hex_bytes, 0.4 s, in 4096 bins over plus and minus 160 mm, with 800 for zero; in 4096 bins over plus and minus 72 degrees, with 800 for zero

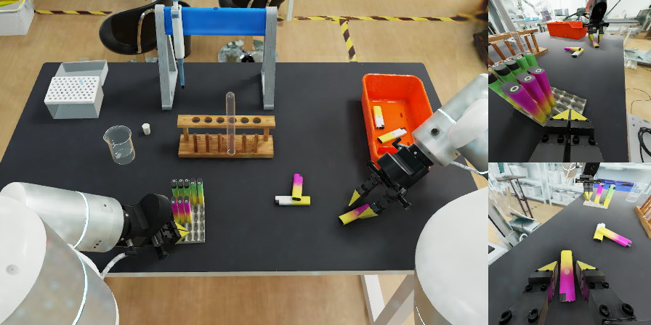R 271 836 547, -67 66 -35, -45 2 89, 32. L -124 839 481, 63 71 32, 44 1 -90, 0. Camera 859, 1 78 63, 100 -1 0

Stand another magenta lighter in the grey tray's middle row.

7E07FC82F8098007FEDAF800800800800800800FFF
